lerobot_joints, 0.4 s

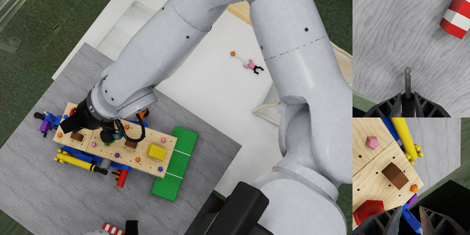R joints 20 -60 -52 -111 -1 14 12, 433 -14 297, 43 45 -79, 22 79 57, 16. L joints -12 -60 68 -127 164 -15 21, 137 125 173, -24 -14 -96, 58 -81 -2, 12. Camera 124 22 1240, 13 -19 -97, -83 -56 0
{"right_j1.pos": 20.5, "right_j2.pos": -59.6, "right_j3.pos": -51.7, "right_j4.pos": -111.0, "right_j5.pos": -1.2, "right_j6.pos": 13.7, "right_j7.pos": 11.7, "right_grip.pos": 20, "left_j1.pos": -11.8, "left_j2.pos": -59.6, "left_j3.pos": 68.1, "left_j4.pos": -126.9, "left_j5.pos": 163.6, "left_j6.pos": -14.7, "left_j7.pos": 21.5, "left_grip.pos": 15}

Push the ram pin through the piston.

{"right_j1.pos": 23.9, "right_j2.pos": -45.4, "right_j3.pos": -62.4, "right_j4.pos": -104.2, "right_j5.pos": -21.1, "right_j6.pos": -20.2, "right_j7.pos": -7.1, "right_grip.pos": 0, "left_j1.pos": -20.0, "left_j2.pos": -57.0, "left_j3.pos": 61.7, "left_j4.pos": -128.1, "left_j5.pos": 137.5, "left_j6.pos": -21.8, "left_j7.pos": 31.6, "left_grip.pos": 0}
